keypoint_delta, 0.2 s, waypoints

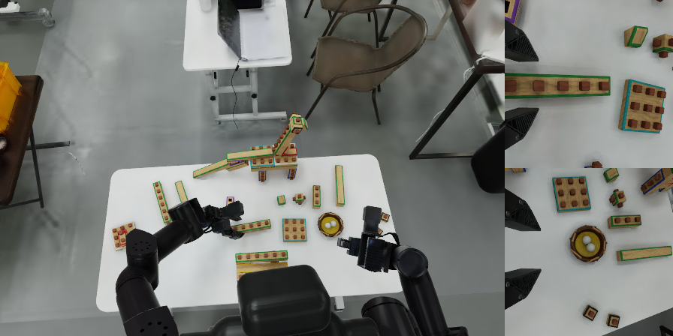R 315 1233 327, -2 94 34, 98 8 -17, 47. L -70 1422 445, 49 87 10, 19 0 -98, 57. Camera 1464, -1 89 45, 100 1 0

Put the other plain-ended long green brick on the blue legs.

R500500500495499501504500499 L506509500501499495499500503
